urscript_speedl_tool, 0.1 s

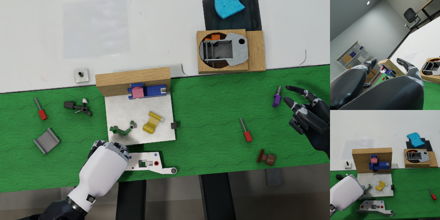R 265 981 161, -85 -12 51, 29 72 64, 39, tips 6 93 173, 8 149 188, -6 94 121, -25 98 124, -43 98 120. L -122 1097 53, -9 83 55, 83 -25 51, 16, tips 4 118 162, 5 161 167, 14 113 108, 34 116 106, 51 119 104. Camera 1218, 0 99 13, 100 0 0

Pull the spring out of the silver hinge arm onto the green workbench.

speedl(in_tool([0.000, 0.000, 0.000, 0.00, 0.00, 0.00]), a=5) # right
rq_move(131) # right
set_thumb([0.000, 0.000, 0.000]) # right
set_index([0.000, 0.000, 0.000]) # right
set_middle([0.000, 0.000, 0.000]) # right
set_ring([0.000, 0.000, 0.000]) # right
set_little([0.000, 0.000, 0.000]) # right
speedl(in_tool([0.025, -0.039, 0.054, 0.20, -0.50, -0.46]), a=5) # left
rq_move(255) # left
set_thumb([0.000, 0.000, 0.000]) # left
set_index([0.000, 0.000, 0.000]) # left
set_middle([0.000, 0.000, 0.000]) # left
set_ring([0.000, 0.000, 0.000]) # left
set_little([0.000, 0.000, 0.000]) # left
